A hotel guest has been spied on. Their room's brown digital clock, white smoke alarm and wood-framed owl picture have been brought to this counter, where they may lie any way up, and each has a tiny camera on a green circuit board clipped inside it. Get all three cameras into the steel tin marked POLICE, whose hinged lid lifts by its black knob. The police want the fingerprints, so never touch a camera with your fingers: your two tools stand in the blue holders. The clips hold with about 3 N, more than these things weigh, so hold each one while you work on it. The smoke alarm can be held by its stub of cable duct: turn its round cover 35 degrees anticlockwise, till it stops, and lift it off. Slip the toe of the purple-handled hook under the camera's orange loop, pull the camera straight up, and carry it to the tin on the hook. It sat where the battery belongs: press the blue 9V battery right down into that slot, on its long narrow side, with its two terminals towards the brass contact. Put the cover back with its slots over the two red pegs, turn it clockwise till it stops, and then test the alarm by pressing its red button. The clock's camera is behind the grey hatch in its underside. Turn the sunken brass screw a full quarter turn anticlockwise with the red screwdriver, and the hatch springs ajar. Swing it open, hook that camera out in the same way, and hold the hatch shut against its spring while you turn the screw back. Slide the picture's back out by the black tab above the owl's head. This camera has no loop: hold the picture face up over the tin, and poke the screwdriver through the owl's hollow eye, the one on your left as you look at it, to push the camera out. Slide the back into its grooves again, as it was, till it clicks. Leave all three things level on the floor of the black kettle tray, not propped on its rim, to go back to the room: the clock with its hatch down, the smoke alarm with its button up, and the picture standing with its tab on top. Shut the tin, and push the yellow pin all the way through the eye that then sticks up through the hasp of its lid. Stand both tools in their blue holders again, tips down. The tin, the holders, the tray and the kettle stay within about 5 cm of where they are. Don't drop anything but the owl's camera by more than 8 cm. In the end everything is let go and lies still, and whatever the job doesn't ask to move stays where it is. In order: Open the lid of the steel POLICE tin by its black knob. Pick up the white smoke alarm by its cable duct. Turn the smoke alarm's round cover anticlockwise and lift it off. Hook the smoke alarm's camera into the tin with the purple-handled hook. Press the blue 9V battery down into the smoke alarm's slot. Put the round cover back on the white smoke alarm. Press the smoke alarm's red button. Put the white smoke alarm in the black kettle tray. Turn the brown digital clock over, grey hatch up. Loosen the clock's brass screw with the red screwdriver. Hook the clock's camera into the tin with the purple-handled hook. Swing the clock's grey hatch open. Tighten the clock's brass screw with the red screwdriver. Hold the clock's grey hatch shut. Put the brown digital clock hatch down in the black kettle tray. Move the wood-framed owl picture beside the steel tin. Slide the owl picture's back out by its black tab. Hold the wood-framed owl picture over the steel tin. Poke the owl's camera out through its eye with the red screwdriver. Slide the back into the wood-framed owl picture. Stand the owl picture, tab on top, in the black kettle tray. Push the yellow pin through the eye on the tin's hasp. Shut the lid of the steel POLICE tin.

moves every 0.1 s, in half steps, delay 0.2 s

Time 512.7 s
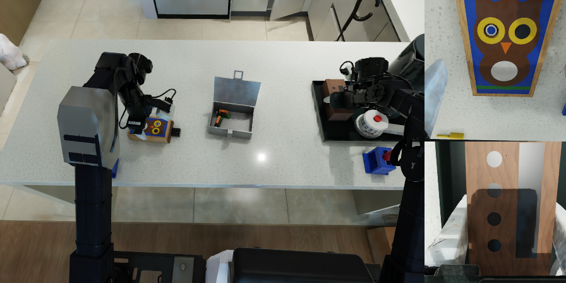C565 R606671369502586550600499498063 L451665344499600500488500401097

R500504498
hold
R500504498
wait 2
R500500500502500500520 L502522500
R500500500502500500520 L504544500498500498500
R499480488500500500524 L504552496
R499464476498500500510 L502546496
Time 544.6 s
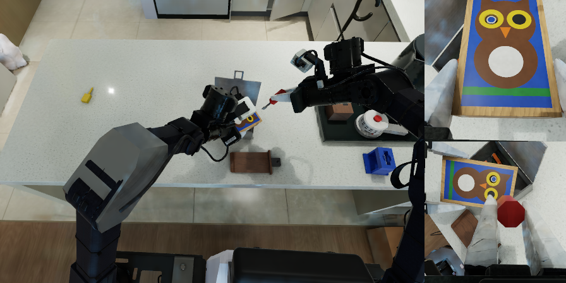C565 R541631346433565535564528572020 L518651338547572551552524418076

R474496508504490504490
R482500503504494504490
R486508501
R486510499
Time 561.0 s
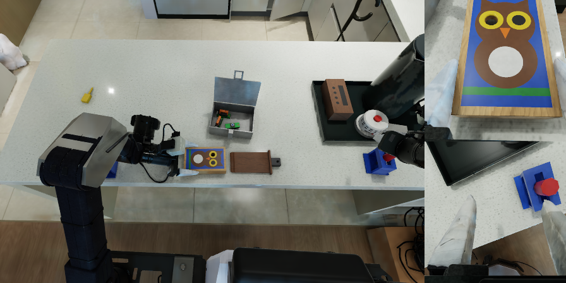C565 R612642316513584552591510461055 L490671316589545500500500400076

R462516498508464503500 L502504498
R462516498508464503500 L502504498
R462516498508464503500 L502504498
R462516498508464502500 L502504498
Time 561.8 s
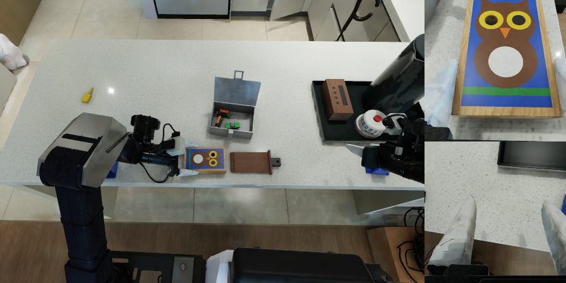C565 R595647316477576561597516517055 L490671316589545500500500400076

R462520500508464503500 L502504498
R462520500506464504500 L502504498
R462520498506464504500 L502504498
R462518500508464503500 L502504498
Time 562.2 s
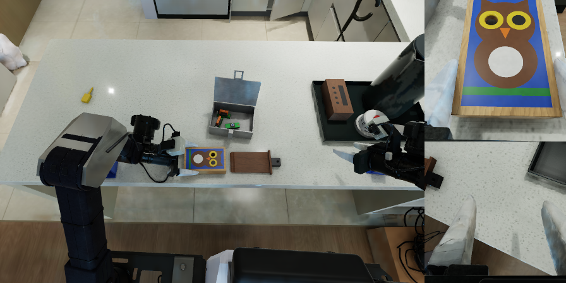C565 R588650316461572558590516540055 L490671316589545500500500400076

R462518500508464503500 L502504498
R462518500506464504500 L502504498
R462518500506464504500 L502504498
R462516502508464503500 L502504498
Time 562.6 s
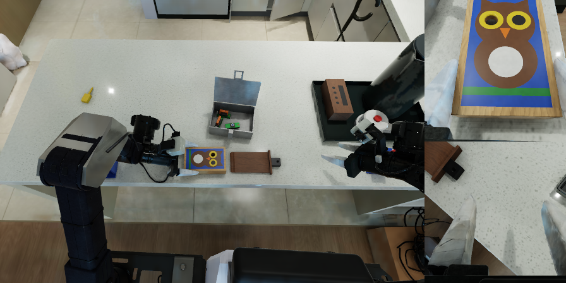C565 R580653316445567550576515563055 L490671316589545500500500400076

R462518500508464503500 L502504498
R462518500506464504500 L502504498
R462518500506464502500 L502504498
R460518502506464502500 L502504498
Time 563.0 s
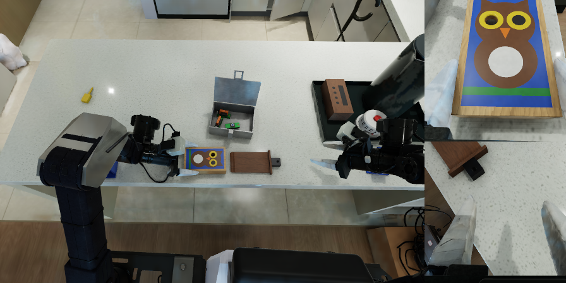C565 R571656315431563536554511584055 L490671316589545500500500400076

R460522502506464504500 L502504498
R460528502508464503500 L502504498
R464534500506466504500 L502504498
R468532500504470504500 L502504498
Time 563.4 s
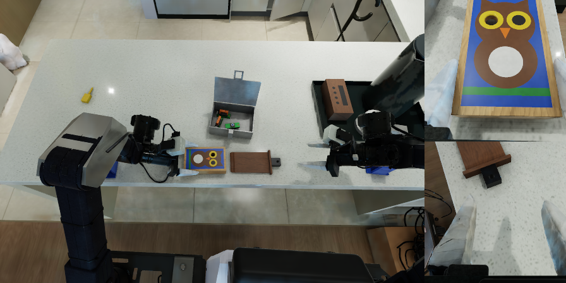C565 R563660315423560521530505595055 L490671316589545500500500400076

R476528501502478502500 L502504498
R482524501502484502500 L502504498
R486518501502486502500 L502504498
R488516501502488502500 L502504498
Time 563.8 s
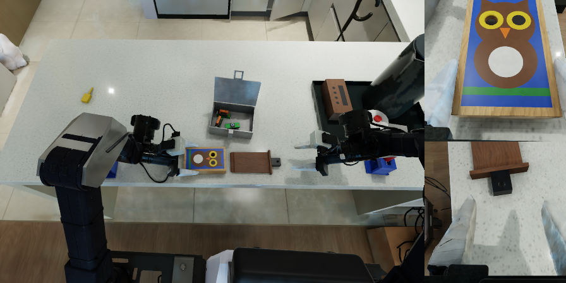C565 R559665315419558510515503599055 L490671316589545500500500400076

R490514501502490502500 L502504498
R490514501502490502500 L502504498
R490514501500490502500 L502504498
R490512501500492500500 L502504498
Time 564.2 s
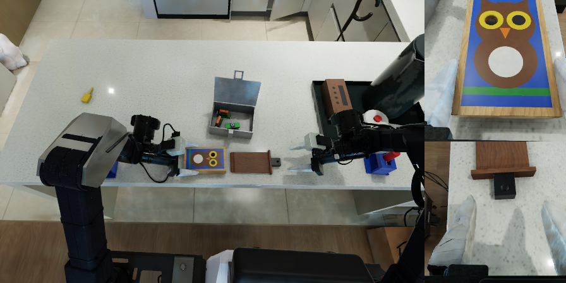C565 R556668315418557505507501600055 L490671316589545500500500400076

R494508500500494500500 L502504498
R496504500 L502504498
L502504498
L502504498
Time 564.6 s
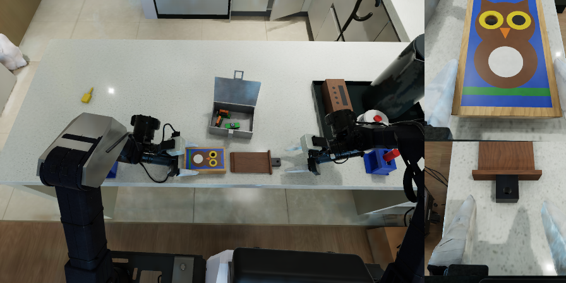C565 R555670315418557501501500600055 L490671316589545500500500400076

L502504498
L502504498
L502504498
L502504498
L502504498
L502504498
L502504498
L502504498
L502504498
L502504498
R490506501 L502504498
R480512501 L502504498
R476516499500502500500 L502504498
R480514497 L502504498
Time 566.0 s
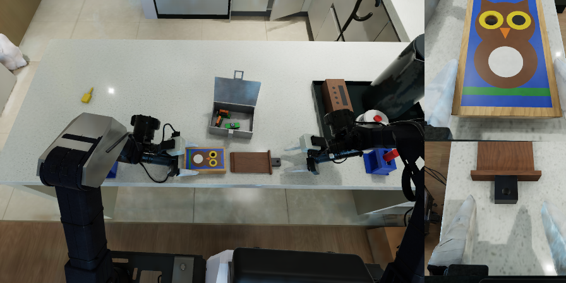C565 R553671316418557501501499600055 L490671316589545500500500400076

R486512497 L502504498
R488512499 L502504498
R488512499 L502504498
R486512497 L502504498
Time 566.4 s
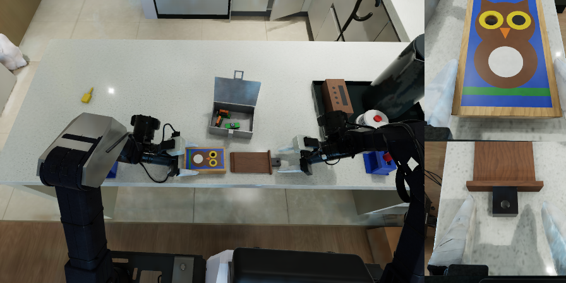C565 R550672316417556502502500600055 L490671316589545500500500400076

R488510497 L502504498
R492508498500500500460 L502504498
R498504498500500500460 L502504498
R500502498500500500460 L502504498
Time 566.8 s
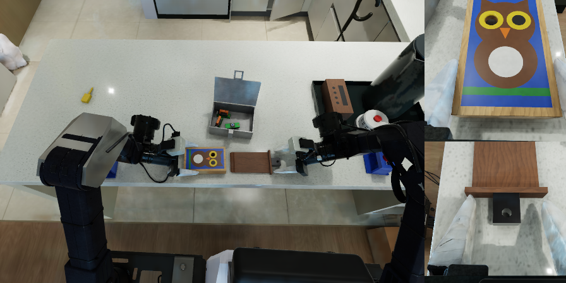C565 R548674316417556502502500600048 L490671316589545500500500400076

R500502498500500500477 L502504498
R500502500500500500477 L502504498
R500502500500500498477 L502504498
L502504498
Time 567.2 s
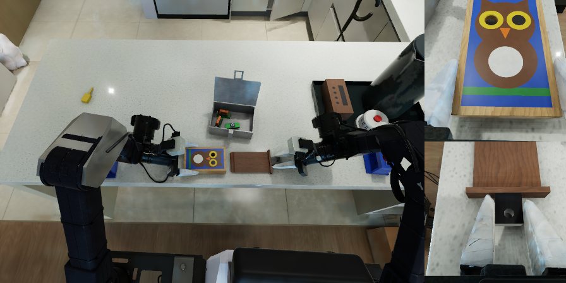C565 R547674316417556502502499600024 L490671316589545500500500400076

L502504498
L502504498
L502504498
L502504498
L502504498
L502504498
L502504498
L502504498
L502504498
L502504498
L502504498
L502504498
R494500504 L502504498
R491500509 L502504498
R482502505 L502504498
R478502503 L502504498
R478502499 L502504498
R480500499 L502504498
R484500499 L502504498
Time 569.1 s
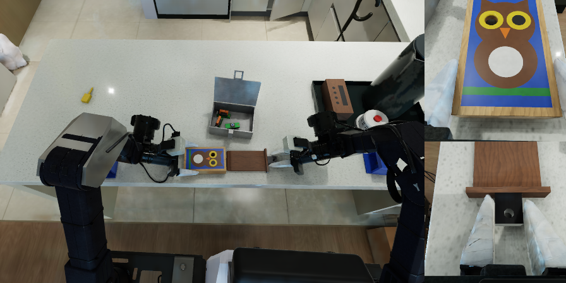C565 R544674317418557502502499600024 L490671316589545500500500400076

R484500499 L502504498
R482500499 L502504498
R480500499 L502504498
R486500501 L502504498
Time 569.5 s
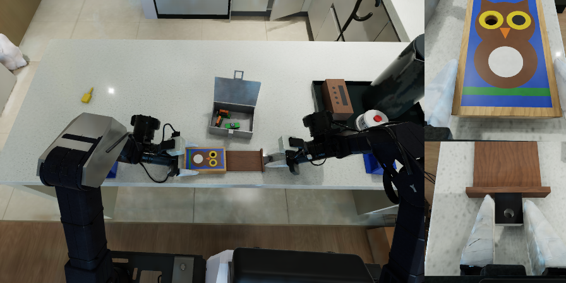C565 R541674317418557502502500600024 L490671316589545500500500400076

R494500500 L502504498
L502504498
L502504498
L502504498
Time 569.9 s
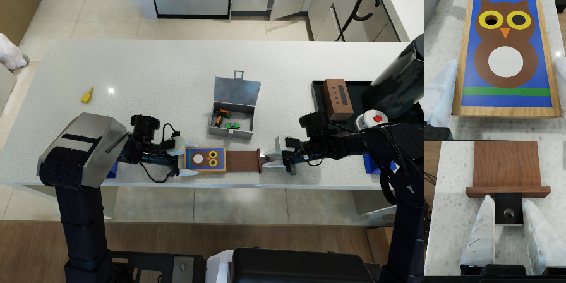C565 R539674317418557502502499600024 L490671316589545500500500400076

L502504498
L502504498
L502504498
L502504498
L502504498
L502504498
L502504498
L502504498
L502504498
R476500501 L502504498
R452500501 L502504498
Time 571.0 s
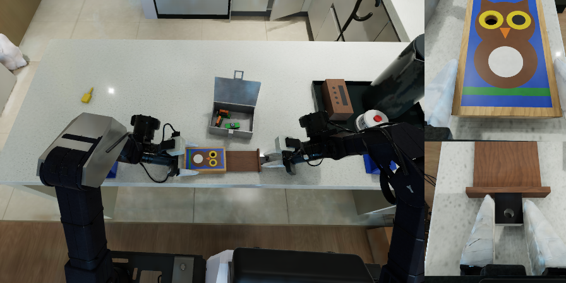C565 R539674317418557502501499600024 L490671316589545500500500400076

R436500500500496500490 L502504498
R434502498 L502504498
R438502498 L502504498
R442500500 L502504496
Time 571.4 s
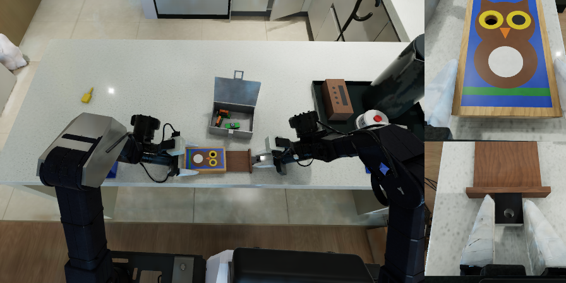C565 R530674317417556500501501600024 L490671316589545500500500400076

R460500498 L502504498
R468500498 L502504498
R470498500 L502504498
R470500498 L502504498
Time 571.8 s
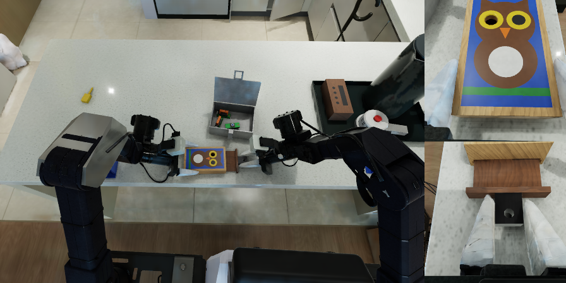C565 R521674317417556500501501600024 L490671316589545500500500400076

R476500497 L502504496
R482500499 L502504498
R482500499 L502504496
R484500499 L502504498
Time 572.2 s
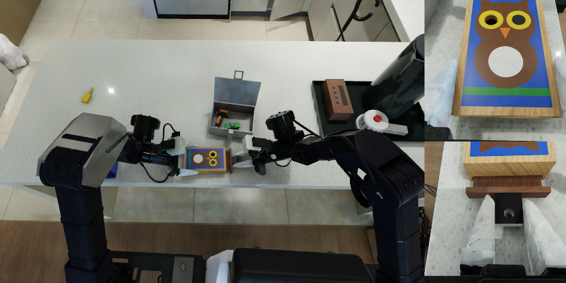C565 R517674317417556500501501600024 L490671316589545500500500400076

R484500497 L502504498
R480500497 L502504498
R482500497 L502504496
R488500497 L502504498
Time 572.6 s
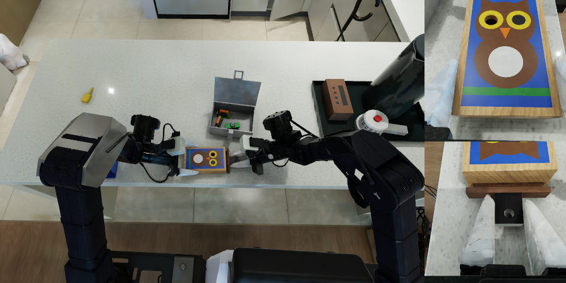C565 R515674317417556500501501600024 L490671316589545500500500400076

R492500498 L502504498
R492500498 L502504496
R492500498 L502504496
R492500498 L502504498
R492500497 L502504498
R492500498 L502504498
R492500498 L502504498
R492500498 L502504498
R494500498 L502504498
R494500498 L502504498
R492500498 L502504498
R492500498 L502504496
R492500498502498498522 L502504498
R492500498502498498522 L502504498
R494500496502498500518 L502504498
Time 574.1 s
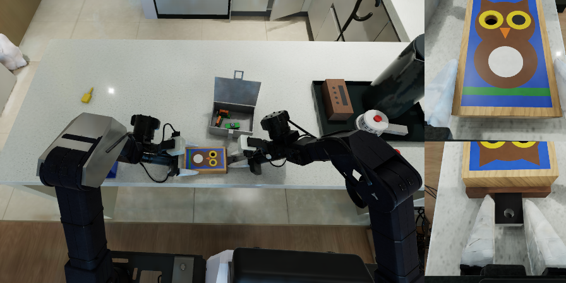C565 R514674317417556500501501600025 L490671316589545500500500400076

R498492500 L502504498
R500492500 L502504498
R500494500 L502504498
R500494500 L502504496
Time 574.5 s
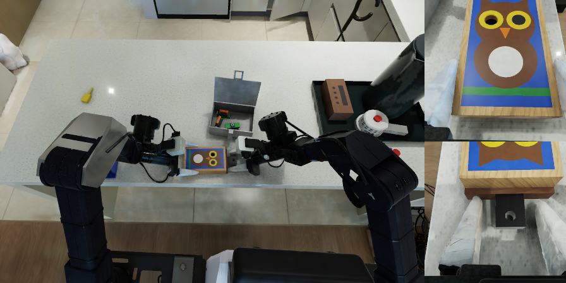C565 R514675317418557500500501600044 L490671316589545500500500400076

R524478501500502500500 L502504498
R550462501 L502504498
R552464505500506500500 L502504498
R558470504498522496500 L502504498
R562470490496532494500 L502504498
R545476489498522496500 L502504498
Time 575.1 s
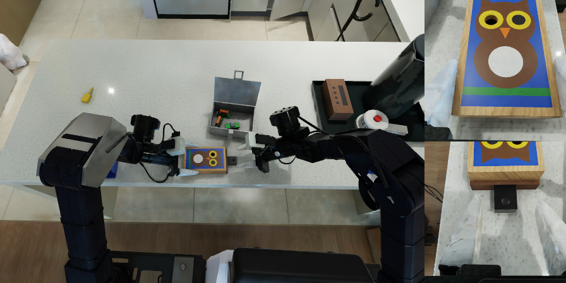C565 R520669317418557503503500600044 L490671316589545500500500400076

R548474493498524496500 L502478498
R556476493496534494500 L504450496
R561468488496536494500 L514424497504496500490
R558468490498532496500 L524406501512492495490
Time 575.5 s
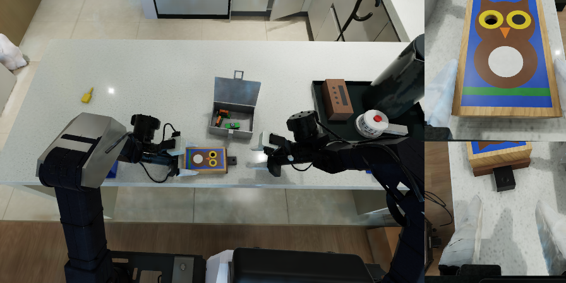C565 R529664315421560516521502598044 L490670316588547499500498400076

R546478491498526496500 L526410502520494493490
R548478491498528494500 L538416498524490493490
R552474491498530494500 L550422495526486492490
R544476493498524496500 L545428487524492493490
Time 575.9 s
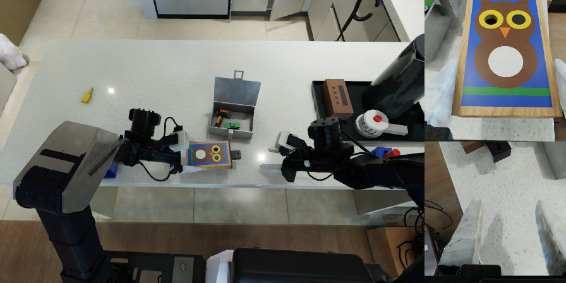C565 R539658312429563531543504590044 L493659316587549510510502401076

R548474491496528496500 L549434487526490492490
R555472489494536494500 L558436490530482492490
R557460484488536497500 L571428484534482492490
R551454487484534501500 L573426479533484490490
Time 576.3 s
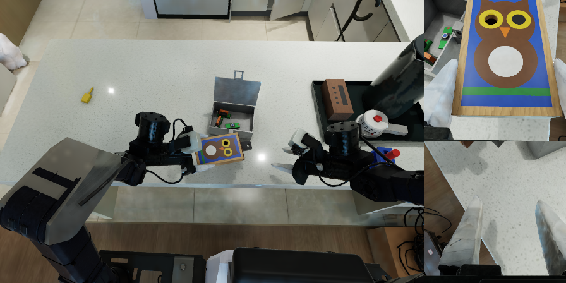C565 R548652311439566543561504579044 L502651316584546528523517404076

R540458492480528503508 L571426480533484490490
R528456498482522505508 L571426480531484490490
R518472501488514503533 L573426479531484488490
R512484503494508502530 L573424481531484488490
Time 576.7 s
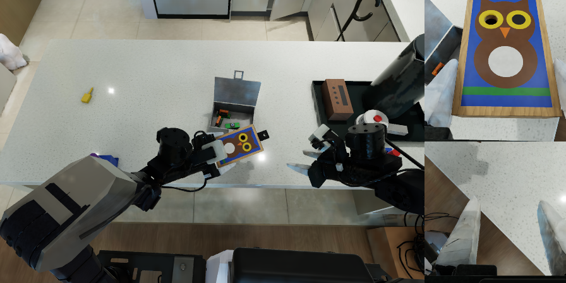C565 R555644307446571544574516565051 L514643313578540549537534414076

R512484501488512503534 L575454481531484488490
R514476501482516505519 L573484481529484488490
R512466503479520509510 L549496483515494491490
R512468505473524510500 L523492487506504494490
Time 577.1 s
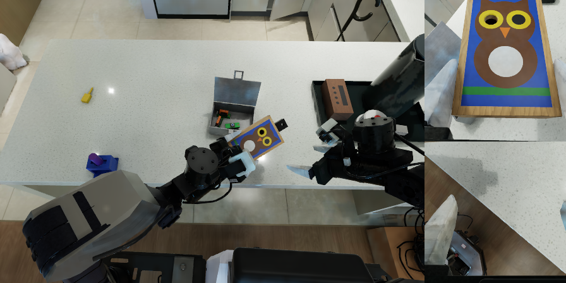C565 R556642307447574542578522559092 L524638312570527566550547427076

R508474505471524510500 L508466498505502490490
R505476510473522510500 L504462502505500488490
R501486510471522510500 L504466502505502490490
R501488512471524510500 L504466502505502490490
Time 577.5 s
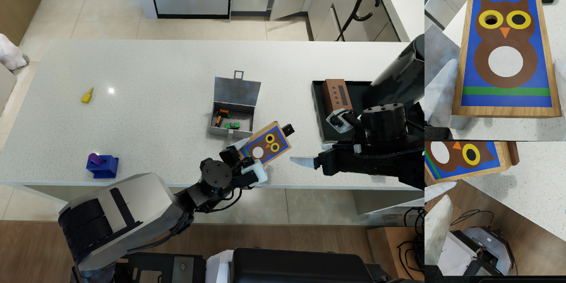C565 R557635307448577537583537541098 L529642309569526568550550429076

R499490512471522510500 L502472502503500492490
R501490512471522510500 L502480502
R501490512471524510500 L502488502
R501490512471524510500 L502496500
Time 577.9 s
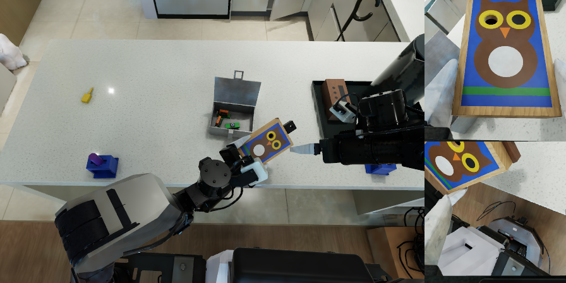C565 R556632308446580528584550519098 L529638310570523568552549430076

R499488512471522510500
R499490514471522510500
R499490514471524510500
R501490512468524508500
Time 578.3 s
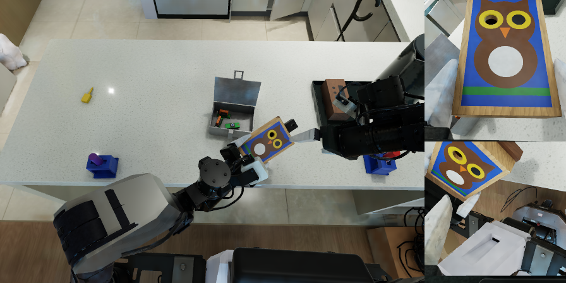C565 R555630309444580520581558495098 L529637310570522568552549431076

R499492512471522510500
R497494516471522510500
R491500519471524510500
R485502521471524510500
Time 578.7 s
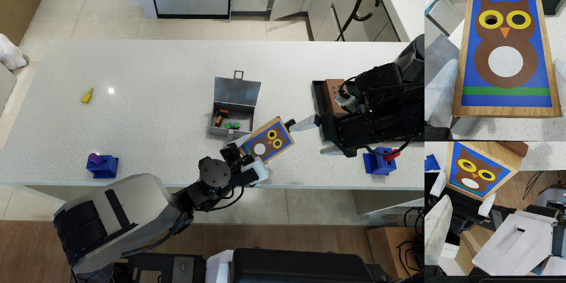C565 R554627310440579512574560470098 L529637310570522568552549431076

R483508521472520508500
R483512521476516507500
R485512517480514505500
R489510513484510505500
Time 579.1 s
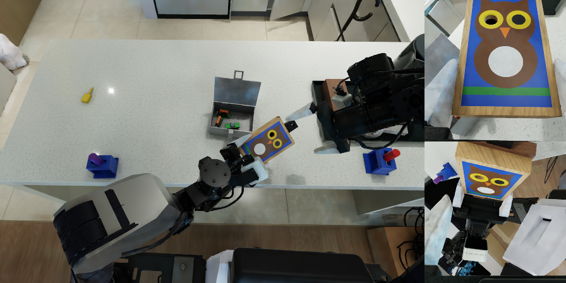C565 R551627314436577506564557448098 L529637310570522568552549431076

R489508511486508505500
R491510511486508503500
R491510511486508503500
R489510511488508503500
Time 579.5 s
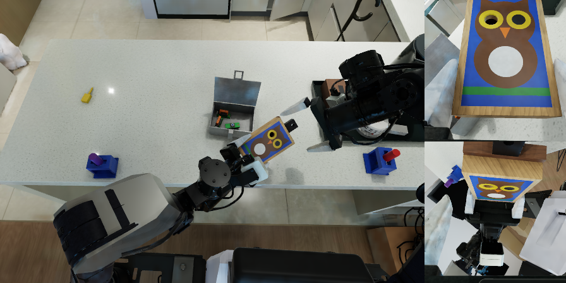C565 R548628316434575503557553437098 L529637310570522568552549431076

R493508508492506502500
R496506504
R500504502
R500504502
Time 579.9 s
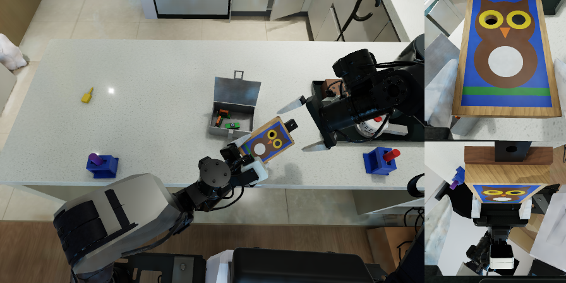C565 R547629317432574501554550432098 L529637310570522568553549431076

R500502502
hold
R502504502
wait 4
R490516503
R480528505
R482526499
R482522497
R484518499
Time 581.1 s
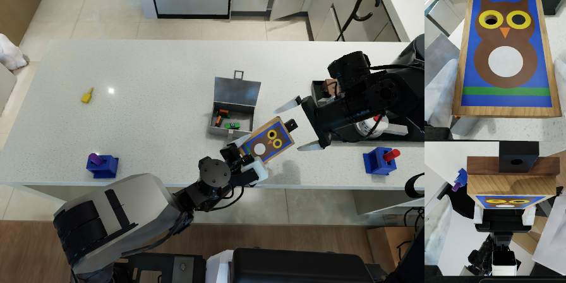C565 R545632319432573502553551432098 L529637310570522568553549431076

R484518499
R490514499
R492512498
R492512498
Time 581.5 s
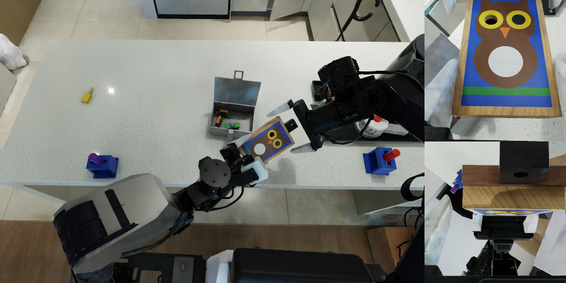C565 R542635319432573501553551432098 L529637310570522568553549431076

R488512497
R488514497
R490512499
R494508498498500498460
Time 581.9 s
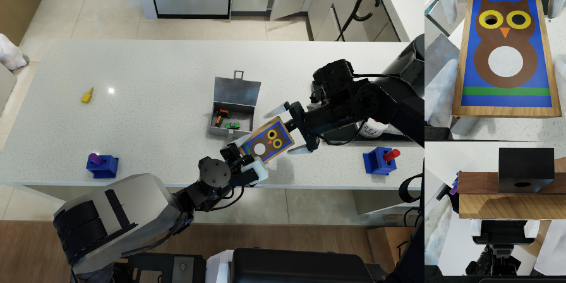C565 R540637319432573502553551432098 L529637310570522568553549431076

R498504498500500498460
R498502498500500500460
R498500498500500500460
R498500500500500500460
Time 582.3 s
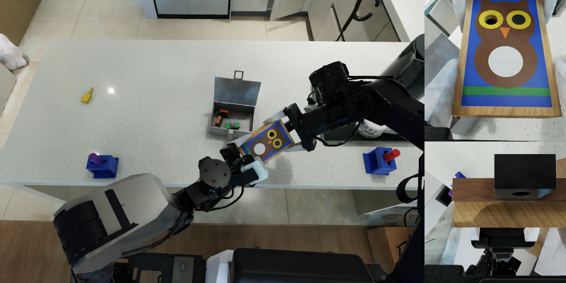C565 R539638319432573501553550431076 L529637310570522568553549431076

R498498500500500500460
hold
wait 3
L500498500500500500523
L500498500500500500523
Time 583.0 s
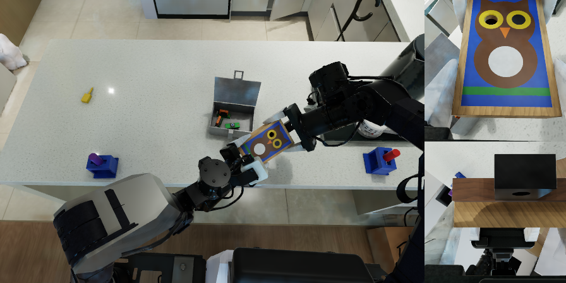C565 R539639319432573501553550431076 L529638310570522568553549431076

L498500500500500500519
L498508500
R504496500 L498510500
R502496500 L500508500
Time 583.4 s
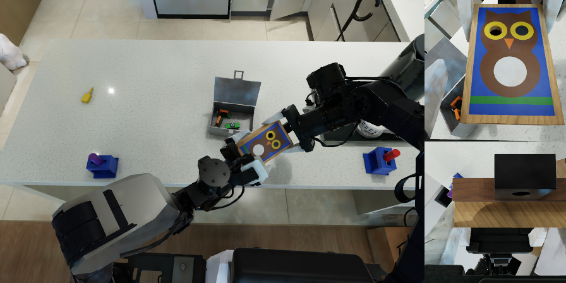C565 R539640319433574500553549431076 L529636310570520568553549431097

R502496500 L500506500
L487502487
L477498477
L477494477
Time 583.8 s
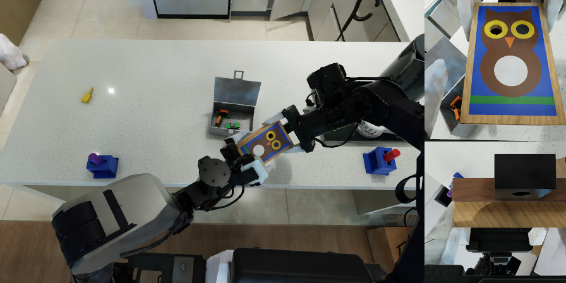C565 R539639318433574500553549431076 L529637310570521568553549431097

L483488479
L483490483
L485492485
L487492487
